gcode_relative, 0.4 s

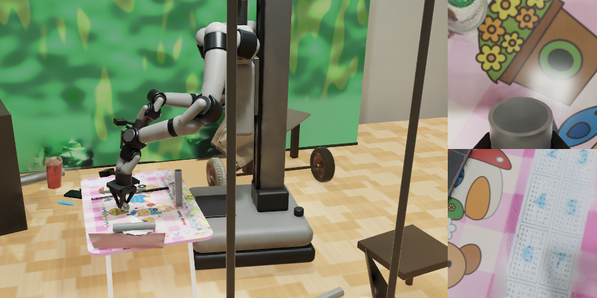R 475 -85 136, 52 23 -82, 41 -91 0, 89. L 481 231 46, 10 -10 -99, -71 -70 0, 24. Base. Camera 335 1914 857, -12 -93 -34, -99 13 0

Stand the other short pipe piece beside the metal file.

T2 G91 G1 X-7.3 Y-27.2 Z40.7 A-6.7 B-11.2 C5.1 S0.0
